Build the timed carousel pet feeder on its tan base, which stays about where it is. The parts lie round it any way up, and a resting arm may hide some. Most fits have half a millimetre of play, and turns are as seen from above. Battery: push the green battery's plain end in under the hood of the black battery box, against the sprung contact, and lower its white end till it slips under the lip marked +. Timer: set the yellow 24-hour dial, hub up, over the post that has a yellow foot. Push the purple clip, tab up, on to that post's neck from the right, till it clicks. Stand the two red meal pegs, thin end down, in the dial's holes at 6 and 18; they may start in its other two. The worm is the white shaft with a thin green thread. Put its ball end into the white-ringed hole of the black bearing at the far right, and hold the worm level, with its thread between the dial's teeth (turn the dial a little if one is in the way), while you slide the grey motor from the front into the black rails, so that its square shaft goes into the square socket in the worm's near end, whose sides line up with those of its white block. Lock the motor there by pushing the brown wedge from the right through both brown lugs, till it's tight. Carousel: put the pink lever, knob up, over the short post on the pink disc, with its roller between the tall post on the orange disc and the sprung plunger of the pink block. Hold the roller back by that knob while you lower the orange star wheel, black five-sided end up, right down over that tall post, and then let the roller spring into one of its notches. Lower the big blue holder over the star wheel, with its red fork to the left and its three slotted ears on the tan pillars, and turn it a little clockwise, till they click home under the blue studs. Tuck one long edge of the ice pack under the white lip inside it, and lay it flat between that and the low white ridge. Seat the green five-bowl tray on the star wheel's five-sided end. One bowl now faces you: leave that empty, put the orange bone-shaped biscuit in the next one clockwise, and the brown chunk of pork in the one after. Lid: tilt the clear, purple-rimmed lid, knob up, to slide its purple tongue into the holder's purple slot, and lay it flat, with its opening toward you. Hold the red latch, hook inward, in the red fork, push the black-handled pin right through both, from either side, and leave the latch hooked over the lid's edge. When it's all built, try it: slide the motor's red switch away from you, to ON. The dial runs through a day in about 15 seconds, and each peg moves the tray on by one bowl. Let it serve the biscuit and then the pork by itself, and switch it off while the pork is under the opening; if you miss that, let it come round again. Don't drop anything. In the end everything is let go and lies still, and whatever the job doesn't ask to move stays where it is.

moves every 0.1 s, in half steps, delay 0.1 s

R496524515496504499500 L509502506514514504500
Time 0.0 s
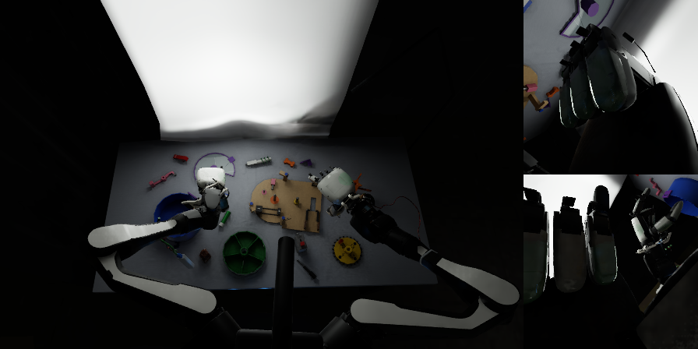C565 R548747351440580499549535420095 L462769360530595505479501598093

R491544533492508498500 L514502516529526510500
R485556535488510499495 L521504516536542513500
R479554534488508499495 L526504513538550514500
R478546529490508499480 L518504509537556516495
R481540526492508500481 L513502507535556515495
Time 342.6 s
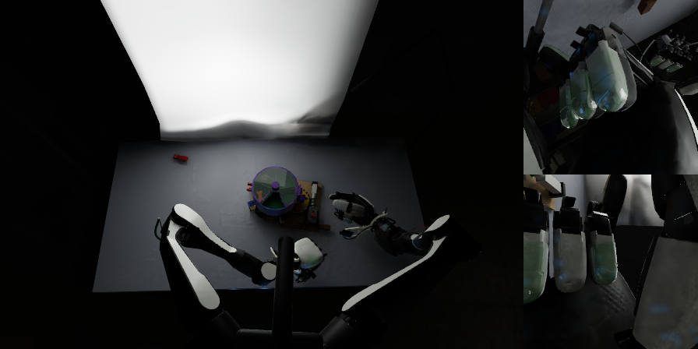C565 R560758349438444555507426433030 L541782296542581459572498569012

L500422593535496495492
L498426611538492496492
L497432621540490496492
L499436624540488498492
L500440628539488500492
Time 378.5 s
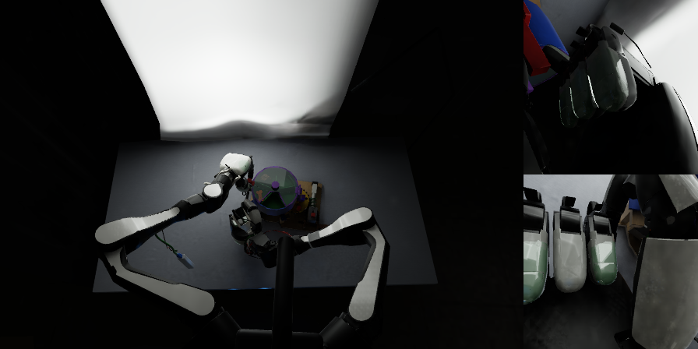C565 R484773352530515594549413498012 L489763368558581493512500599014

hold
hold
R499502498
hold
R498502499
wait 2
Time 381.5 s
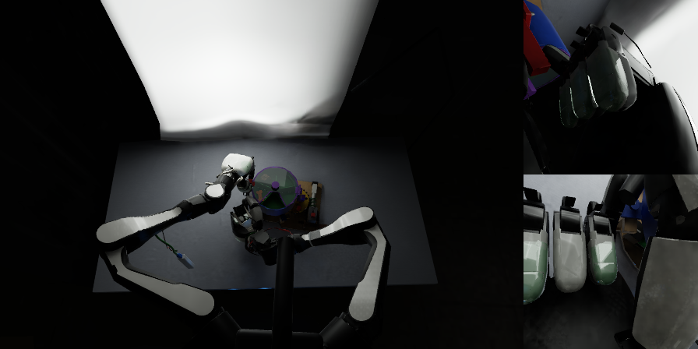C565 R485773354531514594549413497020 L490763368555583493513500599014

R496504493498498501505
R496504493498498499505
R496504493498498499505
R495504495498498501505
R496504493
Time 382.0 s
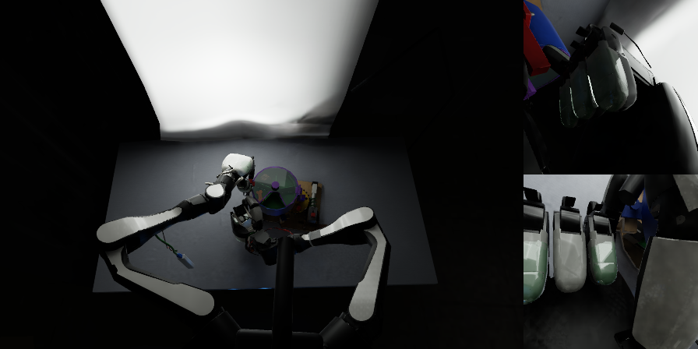C565 R485773354531514594548413497020 L490763368554584493513500599014

R494504492
R496504493
R495504495
R496504493
R496504493
R496504493
R495504495
R495504495
R495504495
R496504493
R496504493
R495504495
R495504495
R495504495
R495504495
R495504495
R495504495
R495504495 L500500500500500500518
R497502495 L500500500500500500518
R497502495 L500500500500500500514
R497502497 L500500500500500500509
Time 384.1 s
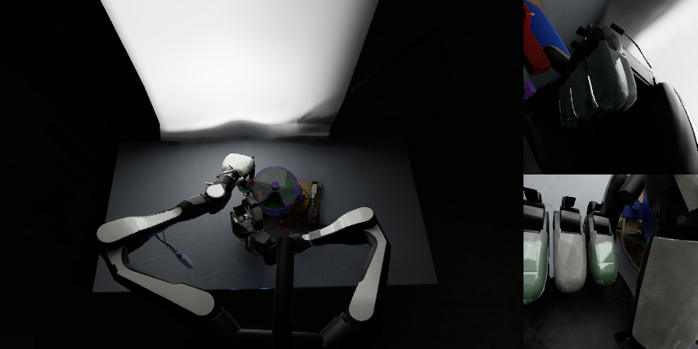C565 R485773354531514594549413497021 L490763368554584493513500599020

L498500499500500500506
L498500499500500500505
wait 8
R497500479 L496480501
R494500459 L489462501
R493498440494500507500 L480446505
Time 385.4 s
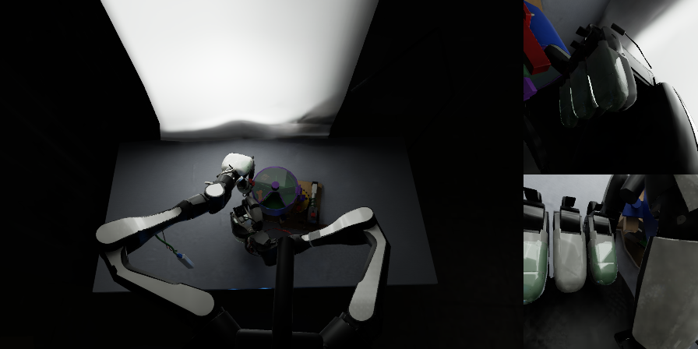C565 R485773353532514594549413496021 L489761368553584493514500599023

R493496430488498513500 L470446505
R514488429474500528500 L459448508499496496500
R537484429463504540500 L452452508497496495500
R569478448458510543505 L457460507497496495500
R592478464456516542505 L463468507499494496500
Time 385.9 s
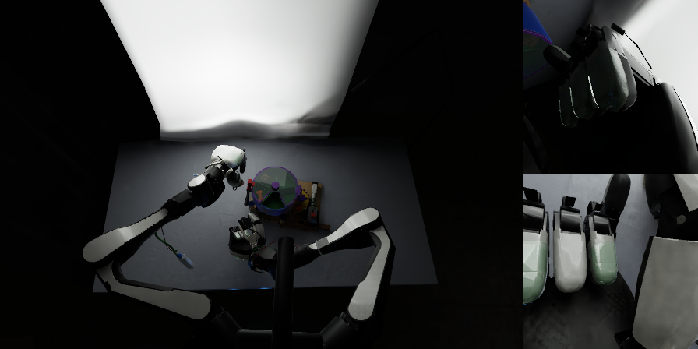C565 R489771335527545585571431514021 L480749369553585492515501599023

R615480487456524540508 L480482505
R628482500457528536508 L491494504
R639488516459534531511
R644490525459538529510
R645496540459538529512
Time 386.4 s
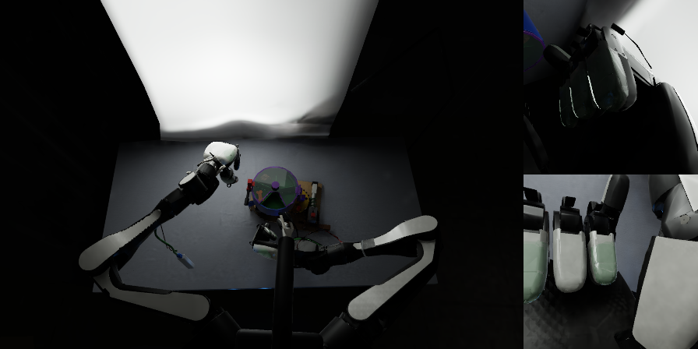C565 R514769332521584550593467515026 L478747370554584493513500599023

R644498550460538527510
R644504567458538524510
R641506578456540526508
R626508579461532521506
R611512573464528519505
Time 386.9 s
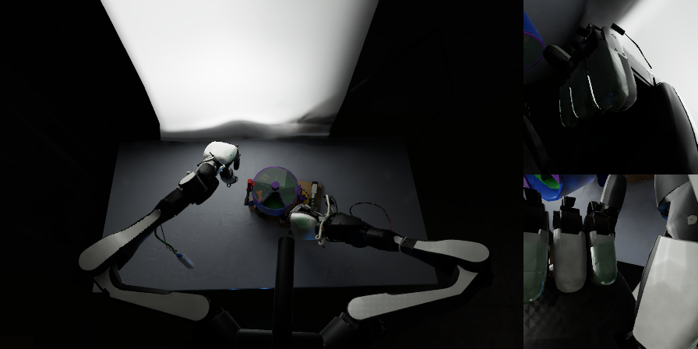C565 R543772343506600506600494494033 L477747370554584493513500599023

R585512553472518513505
R565514538477512508505
R534510519489506503505
R511504507498500501505
R499502498500498500505
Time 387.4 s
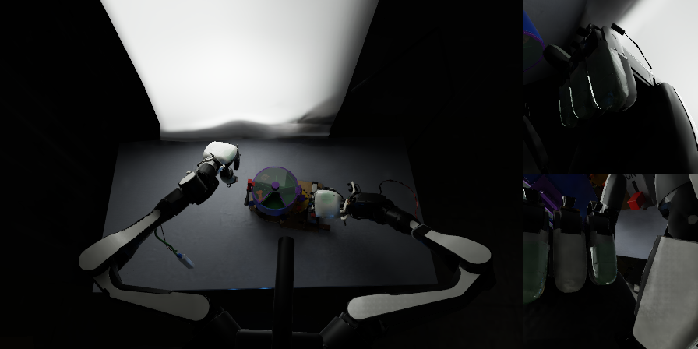C565 R556774351499599490599499484033 L477747370554584493513500599023

R499500498500500500505
R498500499500500500505
R500500500500500500505
R475506483500500500496
R456510470
R457510468
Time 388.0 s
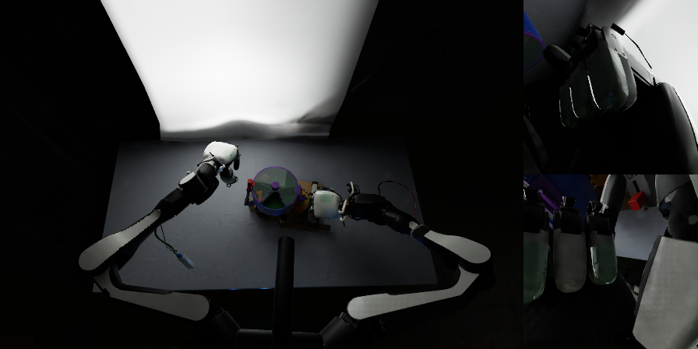C565 R553775349499600491599499484033 L477747370554584493513500599023

R462512471498498501494
R471514478498498499495
R473516478
R472514480
R479510484
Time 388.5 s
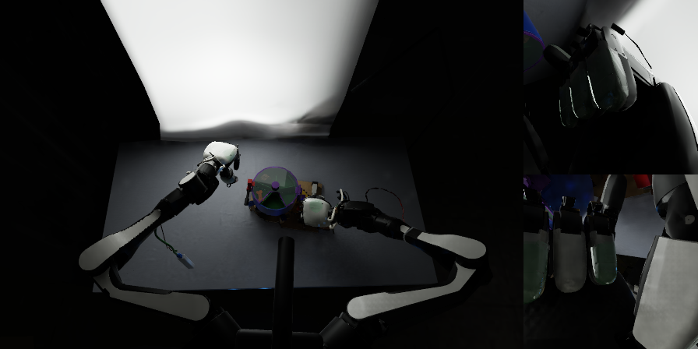C565 R546777345499599490599499485031 L477747370554584493513500599023

R490512491
R495516495
R499518498
R501520498
R500518500
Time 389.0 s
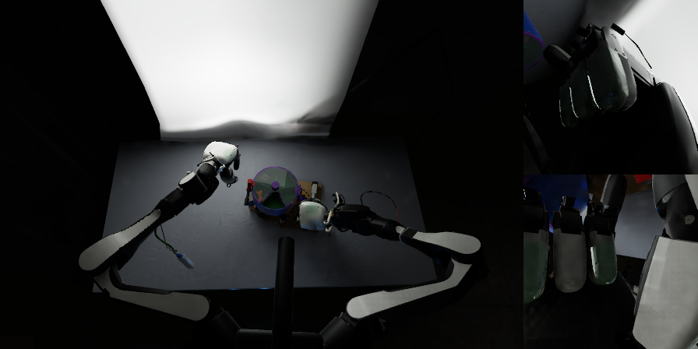C565 R544780343499599490599500486031 L477747370554584493513500599023

R501514498
R501508498500500500491
R500504500500500500491
R501502498500500500494
hold
